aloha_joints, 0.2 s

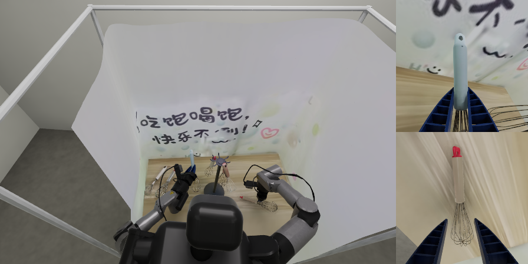R joints -58 -64 65 -77 103 -73 46, 397 -364 103, -2 -7 -100, 95 -31 0, 43. L joints -19 29 -39 -95 -39 25 -19, 527 70 189, 92 -33 -21, -13 -77 62, 19. Camera -106 18 1350, 62 3 -78, 7 -100 2
[-0.331, 0.500, -0.675, -1.660, -0.689, 0.440, -0.323, 0.19, -1.006, -1.114, 1.137, -1.342, 1.797, -1.267, 0.796, 0.42]

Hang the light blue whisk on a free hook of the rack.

[-0.177, 0.463, -0.542, -1.732, -0.885, 0.162, -0.314, 0.00, -1.006, -1.114, 1.137, -1.342, 1.797, -1.267, 0.796, 0.42]
